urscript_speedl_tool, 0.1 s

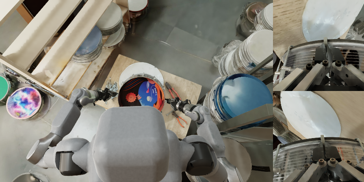R 179 1253 368, -56 67 49, -1 59 -81, 6. L -154 1250 411, 64 71 29, 30 -58 76, 6. Camera 1415, -2 95 33, 100 2 0

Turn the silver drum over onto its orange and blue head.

speedl(in_tool([0.068, 0.043, 0.061, -0.41, -0.08, 0.56]), a=5) # right
rq_move(255) # right
speedl(in_tool([0.037, -0.045, 0.079, 0.43, -0.10, -0.57]), a=5) # left
rq_move(255) # left
